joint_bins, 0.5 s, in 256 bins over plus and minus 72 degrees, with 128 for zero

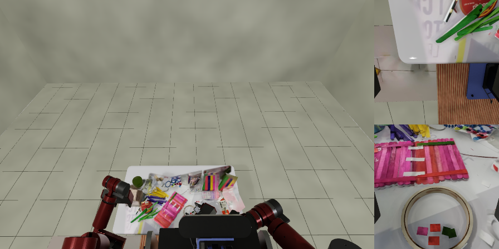R joints 158 -116 -95 52 -25 -41 4, 390 30 79, 58 63 -51, 74 -67 0, 78. L joints -101 -84 108 -114 -11 122 -21, 367 437 234, 1 -1 -100, -3 -100 1, 78. Camera -88 56 1360, 70 0 -71, -1 -100 -1

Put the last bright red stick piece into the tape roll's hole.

done
